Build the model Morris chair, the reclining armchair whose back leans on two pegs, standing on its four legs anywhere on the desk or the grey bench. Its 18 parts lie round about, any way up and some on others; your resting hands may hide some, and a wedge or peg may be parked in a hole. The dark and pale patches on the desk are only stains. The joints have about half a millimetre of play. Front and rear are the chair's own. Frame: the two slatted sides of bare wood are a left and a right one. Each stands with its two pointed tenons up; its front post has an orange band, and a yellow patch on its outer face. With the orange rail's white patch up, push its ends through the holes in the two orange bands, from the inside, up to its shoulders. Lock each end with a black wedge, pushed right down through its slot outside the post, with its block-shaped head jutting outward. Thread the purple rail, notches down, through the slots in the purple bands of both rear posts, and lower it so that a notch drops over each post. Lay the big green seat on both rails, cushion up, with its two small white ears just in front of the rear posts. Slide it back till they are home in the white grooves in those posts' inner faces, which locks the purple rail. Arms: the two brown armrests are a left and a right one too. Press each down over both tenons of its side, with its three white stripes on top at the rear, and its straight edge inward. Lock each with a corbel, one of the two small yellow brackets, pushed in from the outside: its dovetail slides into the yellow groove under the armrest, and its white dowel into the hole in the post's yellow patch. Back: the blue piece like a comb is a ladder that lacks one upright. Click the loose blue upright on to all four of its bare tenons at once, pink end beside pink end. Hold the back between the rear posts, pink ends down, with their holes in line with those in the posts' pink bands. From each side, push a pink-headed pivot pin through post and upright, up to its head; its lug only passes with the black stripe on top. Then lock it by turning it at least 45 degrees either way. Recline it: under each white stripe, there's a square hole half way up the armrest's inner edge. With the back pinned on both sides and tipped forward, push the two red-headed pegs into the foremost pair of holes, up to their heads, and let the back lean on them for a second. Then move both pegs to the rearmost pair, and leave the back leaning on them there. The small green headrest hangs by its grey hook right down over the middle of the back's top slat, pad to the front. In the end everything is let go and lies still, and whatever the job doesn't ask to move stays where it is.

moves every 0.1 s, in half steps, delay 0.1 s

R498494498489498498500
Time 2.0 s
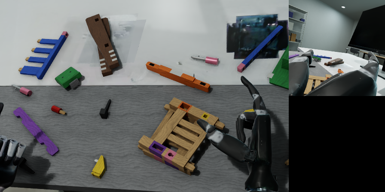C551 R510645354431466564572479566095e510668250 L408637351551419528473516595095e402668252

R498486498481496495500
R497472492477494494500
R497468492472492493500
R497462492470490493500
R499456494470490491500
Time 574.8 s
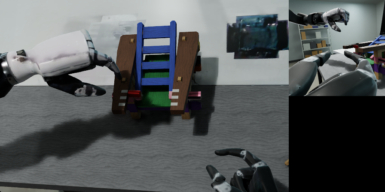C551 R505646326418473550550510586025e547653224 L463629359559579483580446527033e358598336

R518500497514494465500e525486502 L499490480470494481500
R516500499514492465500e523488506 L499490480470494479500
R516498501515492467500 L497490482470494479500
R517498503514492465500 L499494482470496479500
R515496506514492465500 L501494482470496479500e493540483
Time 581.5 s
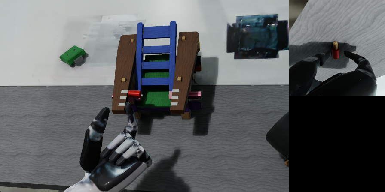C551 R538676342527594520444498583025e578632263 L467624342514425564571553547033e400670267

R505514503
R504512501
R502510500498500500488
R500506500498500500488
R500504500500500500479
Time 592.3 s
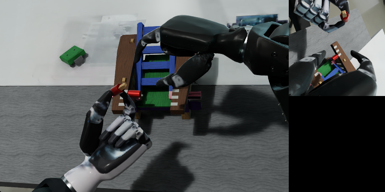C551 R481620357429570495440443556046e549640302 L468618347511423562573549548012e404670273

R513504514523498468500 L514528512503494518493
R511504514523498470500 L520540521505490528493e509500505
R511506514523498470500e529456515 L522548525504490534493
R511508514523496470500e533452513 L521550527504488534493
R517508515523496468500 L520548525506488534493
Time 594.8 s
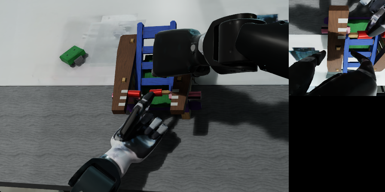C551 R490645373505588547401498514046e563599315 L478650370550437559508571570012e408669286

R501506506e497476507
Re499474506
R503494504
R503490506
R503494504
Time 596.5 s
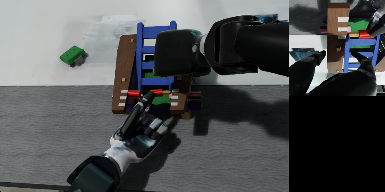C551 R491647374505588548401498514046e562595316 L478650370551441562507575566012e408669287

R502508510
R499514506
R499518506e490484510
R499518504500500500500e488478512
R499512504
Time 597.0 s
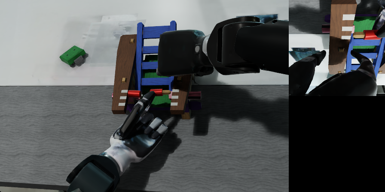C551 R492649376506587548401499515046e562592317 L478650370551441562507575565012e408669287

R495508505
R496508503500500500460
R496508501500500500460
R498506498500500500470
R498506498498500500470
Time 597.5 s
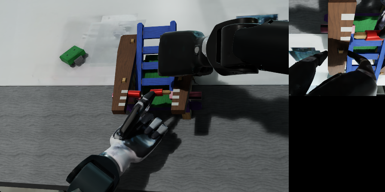C551 R492650377506587549401499515035e560591318 L478650370551441562507575565012e408669287

R498506498498500500470
R498506498
R498506498
R498506498
hold
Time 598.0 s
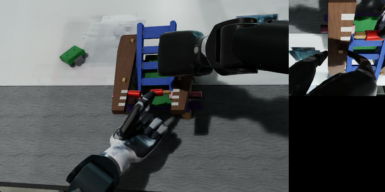C551 R492650377507587549401499515035e560590319 L478650370551441562507575565012e408669287

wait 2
L502504500500498502493
L502506498
L504504499
L504500499
L506500499
L506500499
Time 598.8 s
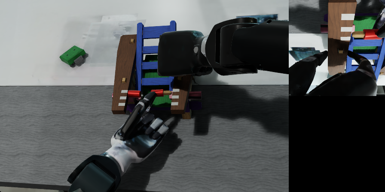C551 R492650377507587549401499515035e560590319 L479651370552442563506576565012e409669287

L508500499
L506500499
L504500499
hold
hold
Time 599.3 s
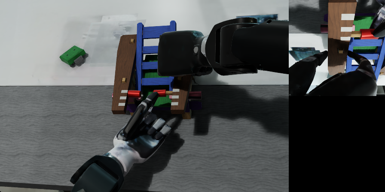C551 R492650377507587549401499515035e560590319 L480651370551442563506576565012e410669287

hold
hold
hold
L502500500
L504498499
L506500497
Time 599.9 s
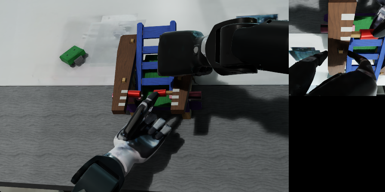C551 R492650377507587549401499515035e560590319 L480651370551442563506575565012e410669287

L505502495
L507502495
L508500497
L510498496
L510498496
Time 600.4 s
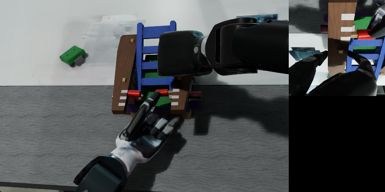C551 R492650377507587549401499515035e560590319 L481651369551441563505575566012e411669287

L511500496
L511500496
L511500496
L511500496
L511500496
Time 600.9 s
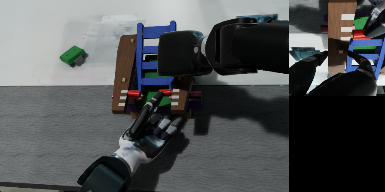C551 R492650377507587549401499515035e560590319 L482651369551441563505575566012e413668287

L513500496
L511500496
L511500496
L509500494
L509500494
L509500494
R498502498 L509500494
L510500496
L510500496
R497502496 L509500494
R497502496 L511500492
R498502498 L510500490
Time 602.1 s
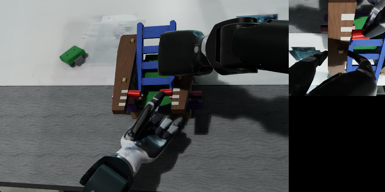C551 R492650378507587549401499515035e560590319 L483651369550441564504575566012e414668287

L512500490
R497502496 L512500490
R497502496 L512500490
R498502498 L512500490
R498502498 L510500490
R497502496 L510500490
R497502496 L512500490
R497502496 L512500490
R498502498 L510500490
R498502498 L514500489
R497502496 L516500487
R497502496 L516500487
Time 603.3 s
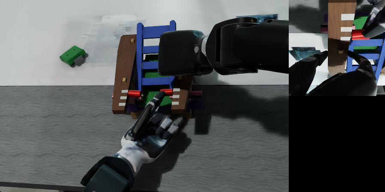C551 R492650378507587549401500515035e560590319 L483651369550442564503575566012e414668286

R497502496 L516500487
R498502498 L516500489
R498502498 L514500487
R497502496 L514500487
R497502496 L516500487
R495502497 L514500489
R496502499 L514500489
R498502498 L518500487
R497502496 L520498486
R497502496 L522500486
R495502497 L522502486
R495502497 L522500486500506498493
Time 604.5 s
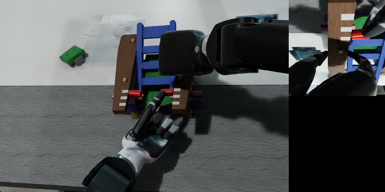C551 R492650378507587549401500515035e560590319 L483651369549442565503575566012e415668286

R495502497 L522500486500506500493
R495502497 L522500486500506500493
R496502499 L522500486500508498493
R495502497 L522500486498508498493
R493502495 L522500484498508498493
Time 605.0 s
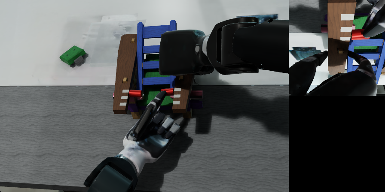C551 R493650378507587549401500516035e560590319 L484651370549441565502575566012e416668286

R493502497 L522500484498508500493
R493502497 L522500486500508500493
R493502497 L522500486500508498493
R493502497 L520500486500508498493
R493502495 L520500484500508500493
R493502495 L522500484498508500493
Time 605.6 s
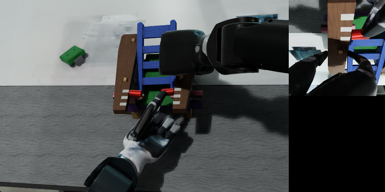C551 R493650378508587549401500516035e560590319 L484651370548441565502575566012e416668286

R493502497 L522500484498512500493
R495502497 L522500484500514500493
R493502497 L522500484500516498493
R493502497 L519500482500516498493
R493502497 L519500482500514500493
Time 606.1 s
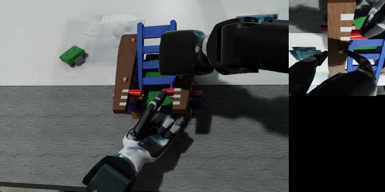C551 R492650378507587549401500515035e560590319 L484651370551441563505575566012e415668287

R493502497 L519502482498510500493
R493502497 L519500482498510500493
R493502497 L519500482500510500493
R493502497 L519502482500508498493
R493502497 L519502482500508498493
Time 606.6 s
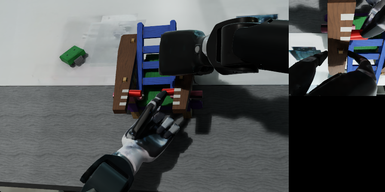C551 R492650378507587549401500515035e560590319 L484651370552442562505575566012e414668288

R493502497 L519498482500508498493
R493502497 L520496484500508498493
R498502498 L511500492500504500493
R500500500 L500502500500500500493
R500500498500500500521 L500502498500500500524
R500500500500500500521 L502502498500500500524
R500500500500500500517e498490502 L502500498500500500513
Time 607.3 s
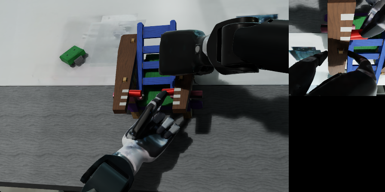C551 R492650378507587549401499515039e560590319 L485651369552442562505575566019e414668288

R500500498500500500505 L494500501
R498496500 L492500503
R496492501 L492500503
L492498503
R499484492 L481514485
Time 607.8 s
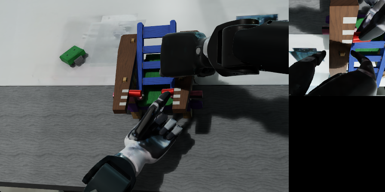C551 R493651378508587549401500516045e560589319 L486651369553442562506575566025e414668287

R498468486498502500500 L470526469
R500464490496508503500 L471524458
R504464501495512507500 L480512457
R506476509491514508500 L491502473
R505484515489518508500e493480505 L496504489
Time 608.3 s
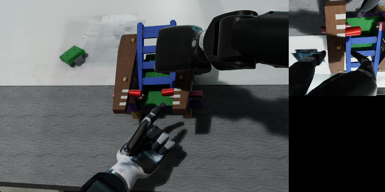C551 R491645375506590544402497520046e561586318 L481653362553441561506574567025e410670281

R505486519488520510500e489480508 L496504499
R506484521486520511500 L496502499
R504486524484524511500
R504486524484524513500
R502484524484524515492
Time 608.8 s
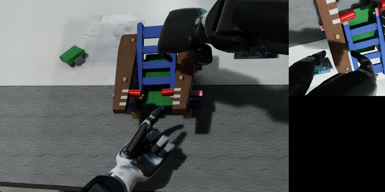C551 R493642379504596529409492540046e559583320 L481653361553441562506575566025e409670280

R504484524482526515492
R502486524480528514500
R502488524480528514500
R502488524482526515500
R502490524482526515500
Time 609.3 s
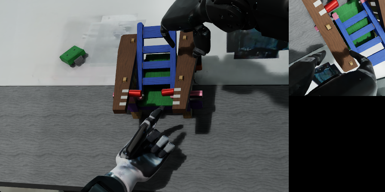C551 R493638385495599511422489562043e557583321 L481653361552441562506575566025e409670279

R504494524480528514500
R504496522478528514500
R502498522480526516500
R502498522480526516500
R504500522478526516500
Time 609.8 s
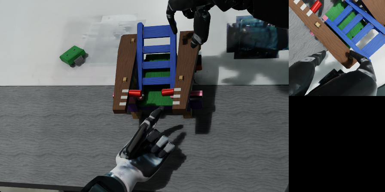C551 R494635391482598496441492580043e553585323 L481653361552441562506575566025e409670279

R504504522478528514500
R504506522480528514500
R501506520480526516500
R501508520478526516500
R503510520478528514500
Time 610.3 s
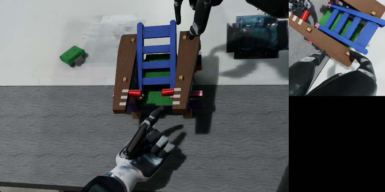C551 R496634397466593485462501593043e549587326 L481653361552441562506575566025e409670279

R501510518478526514500
R499510518478526516500
R501510518480526516500
R501512516480524514500
R501512516480522514500
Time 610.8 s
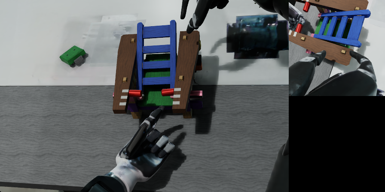C551 R497635402450584479484515598043e544589329 L481653361552441562506575566025e409670279

R499512516482522513500
R499510516482522513500
R499510516482522513500
R499512516482522513500
R497512517482522513500
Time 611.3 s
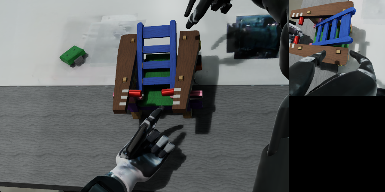C551 R498637407436574478500529596043e536592331 L481653361552441562506575566025e409670279

R492512514484520511500
R488512510485516509500
R482512503491508506500
R480512501e492504501
R481512497500502502500
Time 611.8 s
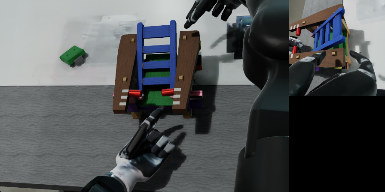C551 R497640409427565479510540591043e527594334 L481653361552441562506575566025e409670279

R491516497e512504498
R493514493498500500500e504504499
R506516497
R506512499
R504508499
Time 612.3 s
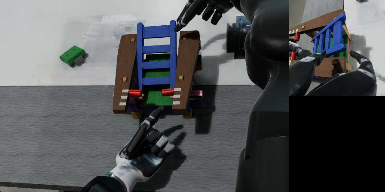C551 R493642409427565480510540591043e527594334 L481653361552441562506575566025e409670279

R504506497
R504506497
R504506497
R504504497
R502502500
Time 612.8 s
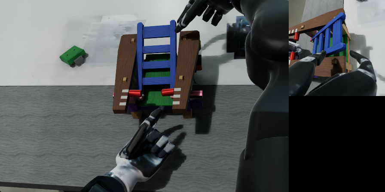C551 R493642408427565480510540591043e527594334 L481653361552441562506575566025e409670279

hold
hold
hold
hold
R491506497
R481514497
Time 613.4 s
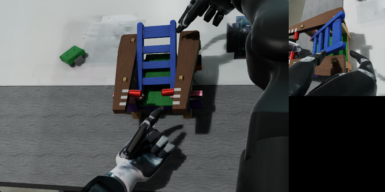C551 R494643409427565480511540591043e528595334 L481653361552441562506575566025e409670279

R477518494
R477520494
R486504490501500506500
R496488489506502509500
R506480487508504511500
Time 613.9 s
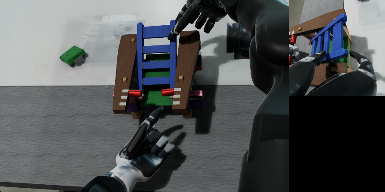C551 R488645407426564480510539592043e530596333 L481653361552441562506575566025e409670279

R516480487508504511500
R516484485508504509500
R509484484508504509500e548486482
R509486484509502507500
R509484484509500507500
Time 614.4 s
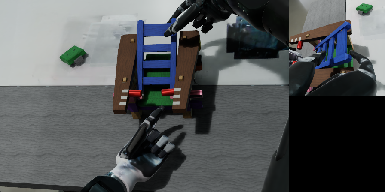C551 R488639404419558488509533594043e543595329 L481653361552441562506575566025e409670279

R507480481510502510500
R506480477510502512500e547488476
R505478471513504516500e552486473
R509476468516504513500
R505472457519504519500
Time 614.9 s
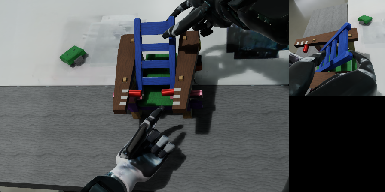C551 R488634399413550495508524597043e553594323 L481653361552441562506575566025e409670279

R503472449522504525500
R504480440523504527500e558522449
R505486436521506527500e552526450
R505494432520506525500
R503500433521504527500
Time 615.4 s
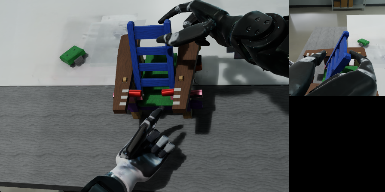C551 R486626386405529508509504600043e565599313 L481653361552441562506575566026e409670279

R499510435517504526500
R499512445514504522500
R497512460509502515500
R499510470508504513500
R500504474510504512500e501550469
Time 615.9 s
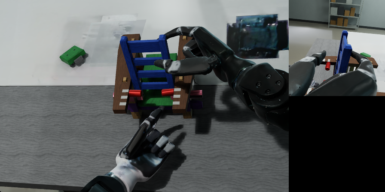C551 R486626374401510513512492599043e570611304 L481653361552441562506575566026e409670279

R498506474508502511500e499552470
R498510478504502510500
R497512482503500508500
R497504484505500507500
R496502490505502505500e493536481
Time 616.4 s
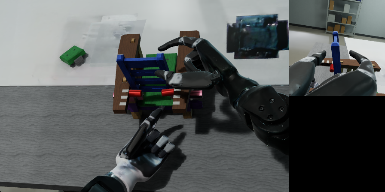C551 R486627369401502515515487598043e570619298 L481653361552441562506575566026e409670279

R498502490505502505500e492542477
R495506485503500508500
R496510489
R497504494
R498496498e497514492
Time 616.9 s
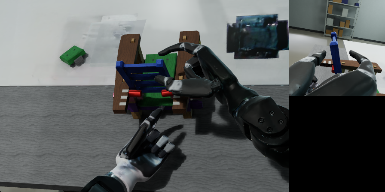C551 R486628367401498517517485597043e569625295 L481653361552441562506575566026e409670279

R498496498e497512494
hold
hold
hold
hold
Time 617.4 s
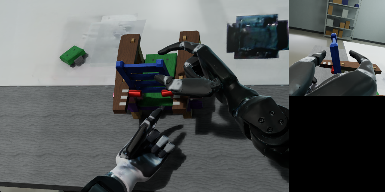C551 R486627367401497516517484597043e569626294 L481653361552441562506575566026e409670279

hold
hold
hold
hold
hold
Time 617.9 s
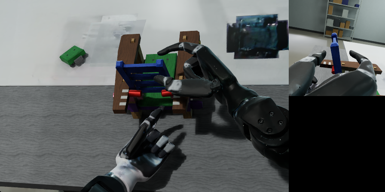C551 R486628367401497516517484597043e569627294 L481653361552441562506575566026e409670279

hold
hold
hold
hold
hold
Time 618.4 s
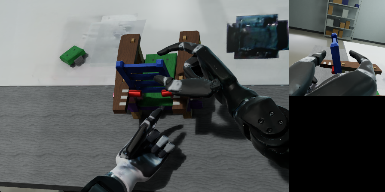C551 R486628367401497516517484597043e569627294 L481653361552441562506575566026e409670279

hold
hold
R502498510497500494500
R503498520492498491500
R506490525492498489500
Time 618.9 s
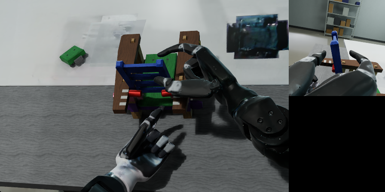C551 R485629367401500515515486598043e569626295 L481653361552441562506575566026e409670279

R507486529494500489500
R509486529494500489500
R507488529492498489500
R507488529492498489500
R507488529494498489500
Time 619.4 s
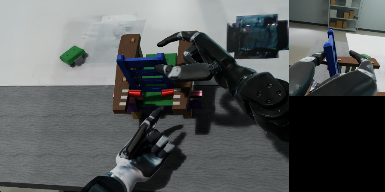C551 R486627373401509513512492599043e569619300 L481653361552441562506575566026e409670279

R507490529492500489500
R507492529492500487500
R505494530492498487500
R503494532492498487500
R504496538489498486500
